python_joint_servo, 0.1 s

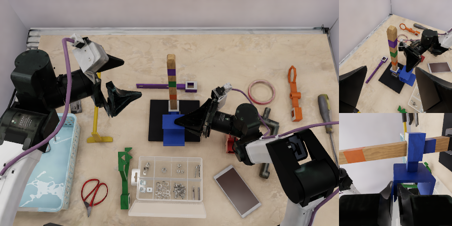R joints 21 113 41 67 -49 93, 335 -17 139, 35 94 -6, -13 -2 -99, 6. L joints -13 76 81 -20 47 11, 343 107 381, 48 -86 -17, -87 -49 -1, 88. Camera -7 1 983, 40 2 -92, 0 -100 -2
right.servo_j([0.370, 1.973, 0.717, 1.174, -0.851, 1.615])
right.gripper.move(0.006)
left.servo_j([-0.219, 1.328, 1.422, -0.341, 0.820, 0.201])
left.gripper.move(0.088)

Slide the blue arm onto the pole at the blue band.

right.servo_j([0.372, 1.984, 0.711, 1.222, -0.854, 1.582])
right.gripper.move(0.000)
left.gripper.move(0.089)
